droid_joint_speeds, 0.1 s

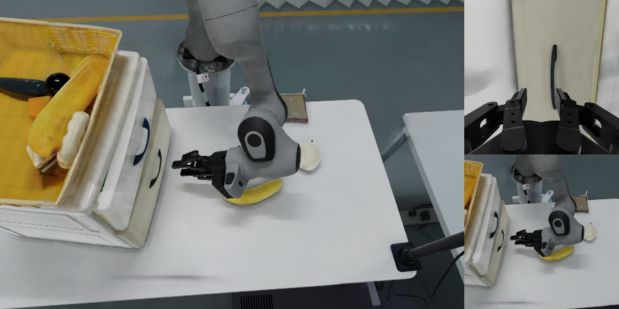R joints 13 43 12 -102 -64 92 17, 561 19 97, -1 -91 -41, -4 -41 91, 38. Camera 909 195 865, -47 -5 -88, -11 99 1

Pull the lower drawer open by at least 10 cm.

[-0.13, -0.08, -0.05, -0.16, -0.10, 0.15, 0.00, 0.56]
